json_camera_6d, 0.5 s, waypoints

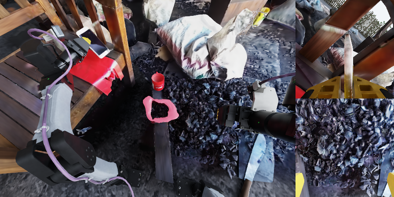R 305 60 377, 15 1 99, 98 13 -15, 93. L -258 -240 478, 42 -81 41, 63 -8 -78, 9. Camera 700, -7 -47 -88
{"right": {"position": [0.305, 0.060, 0.377], "rotation": [0.126, -0.992, -0.012, 0.981, 0.126, -0.147], "gripper": 0.093}, "left": {"position": [-0.258, -0.240, 0.478], "rotation": [-0.659, -0.584, -0.474, 0.625, -0.075, -0.777], "gripper": 0.009}}

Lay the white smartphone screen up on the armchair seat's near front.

{"right": {"position": [0.305, 0.060, 0.377], "rotation": [0.126, -0.992, -0.012, 0.981, 0.127, -0.147], "gripper": 0.093}, "left": {"position": [-0.288, -0.193, 0.415], "rotation": [-0.842, -0.214, -0.495, 0.539, -0.319, -0.779], "gripper": 0.000}}
